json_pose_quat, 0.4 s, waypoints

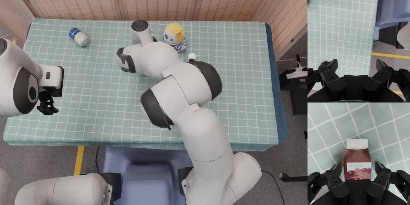R 606 -19 24, -1 0 -100, -88 48 0, 72. L 328 298 330, 0 -1 -100, -100 2 0, 85. Camera 39 -48 1071, 32 -1 -95, -6 -100 -1
{"right": {"position": [0.606, -0.019, 0.024], "rotation": [0.003, 0.512, -0.859, -0.001], "gripper": 0.072}, "left": {"position": [0.328, 0.298, 0.330], "rotation": [0.003, 0.701, -0.714, 0.000], "gripper": 0.085}}

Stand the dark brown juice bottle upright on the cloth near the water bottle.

{"right": {"rotation": [0.000, 0.509, -0.861, -0.001], "gripper": 0.027}, "left": {"position": [0.328, 0.299, 0.330], "rotation": [-0.002, 0.703, -0.711, 0.002]}}
